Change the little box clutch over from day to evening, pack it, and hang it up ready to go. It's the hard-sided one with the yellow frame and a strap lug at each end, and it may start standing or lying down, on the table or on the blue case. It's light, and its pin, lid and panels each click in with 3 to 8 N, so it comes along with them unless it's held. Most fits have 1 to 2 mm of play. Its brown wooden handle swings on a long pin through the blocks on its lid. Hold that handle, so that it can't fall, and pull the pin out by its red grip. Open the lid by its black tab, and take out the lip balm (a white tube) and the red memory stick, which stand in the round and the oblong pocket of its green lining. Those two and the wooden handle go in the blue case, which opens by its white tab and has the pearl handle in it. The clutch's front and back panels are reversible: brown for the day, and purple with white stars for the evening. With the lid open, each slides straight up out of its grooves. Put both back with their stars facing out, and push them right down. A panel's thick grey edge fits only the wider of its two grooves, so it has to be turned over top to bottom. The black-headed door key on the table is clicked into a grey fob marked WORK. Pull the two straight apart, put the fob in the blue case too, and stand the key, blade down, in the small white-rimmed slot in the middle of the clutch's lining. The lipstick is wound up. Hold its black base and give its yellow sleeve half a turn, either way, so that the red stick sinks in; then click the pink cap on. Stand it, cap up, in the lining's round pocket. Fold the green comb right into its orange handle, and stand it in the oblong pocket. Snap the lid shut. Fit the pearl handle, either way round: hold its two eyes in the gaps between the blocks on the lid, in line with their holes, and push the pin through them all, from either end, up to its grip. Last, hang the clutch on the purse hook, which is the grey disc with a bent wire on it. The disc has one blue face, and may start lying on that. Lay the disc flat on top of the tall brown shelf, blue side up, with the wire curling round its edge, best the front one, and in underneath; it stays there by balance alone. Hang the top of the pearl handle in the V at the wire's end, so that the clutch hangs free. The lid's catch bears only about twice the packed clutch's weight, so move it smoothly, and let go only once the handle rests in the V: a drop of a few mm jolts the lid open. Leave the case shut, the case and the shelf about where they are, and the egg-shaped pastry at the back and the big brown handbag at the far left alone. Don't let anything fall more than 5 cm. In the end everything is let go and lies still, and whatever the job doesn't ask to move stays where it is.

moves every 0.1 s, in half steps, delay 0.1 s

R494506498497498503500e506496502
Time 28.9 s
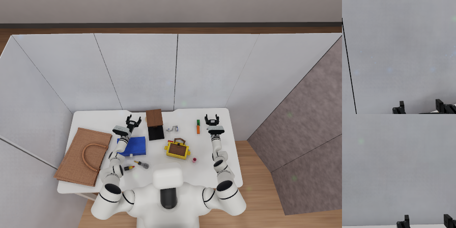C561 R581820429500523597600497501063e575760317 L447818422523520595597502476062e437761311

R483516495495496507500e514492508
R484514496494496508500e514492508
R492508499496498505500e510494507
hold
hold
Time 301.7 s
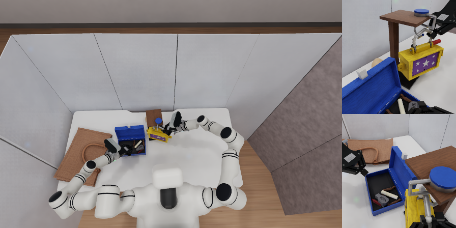C561 R495805392431570518525500597011e575714343 L449815366553562559574500433000e392738273

R503502519
R501510507
R502518501
R504516502
R504514502
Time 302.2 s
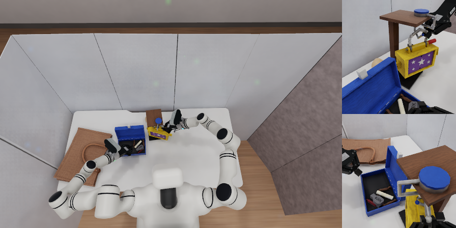C561 R495807395431570518525500597011e572718343 L449815366553562559574500433000e392738273

R503514503
R503512503
R502512501
R502512501
R504512502
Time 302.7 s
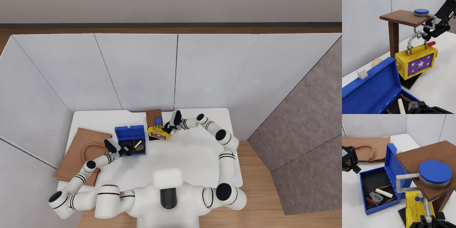C561 R495809396431570518525499597011e571720343 L449815366553562559574500433000e392738273

R503512503
R503508503
R502504501
R504502502
R504502502
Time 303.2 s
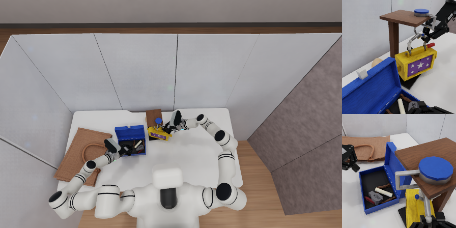C561 R495811396431570518525500597011e570722342 L449815366553562559574500433000e392738273

R504504502
R504504502
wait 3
R502502501500500500514
hold
hold
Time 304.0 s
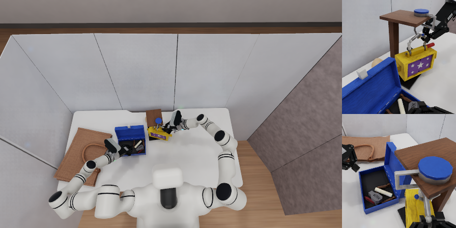C561 R495811396431570518525499597016e570722342 L449815366553562559574500433000e392738273

R499500497498500499492
R499500497498500499490
R499500497500498500493
hold
hold
